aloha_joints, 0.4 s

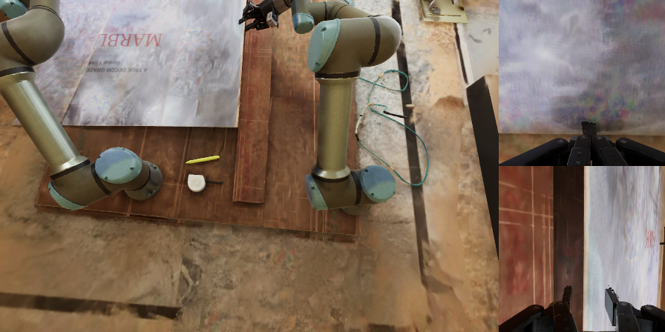R joints 100 -41 75 -134 -41 14, 706 63 73, -2 77 -64, -1 64 77, 40. L joints 120 -32 51 -114 -83 -58, 651 972 -1, 0 14 -99, -100 1 0, 0. Camera -210 -13 997, 29 1 -96, 7 -100 1
[2.102, -0.559, 0.893, -1.996, -1.455, -1.018, 0.00, 1.743, -0.719, 1.305, -2.342, -0.720, 0.252, 0.45]

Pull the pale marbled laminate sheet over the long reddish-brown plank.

[2.102, -0.556, 0.893, -1.992, -1.456, -1.017, 0.00, 1.771, -0.692, 1.278, -2.373, -0.725, 0.293, 0.00]
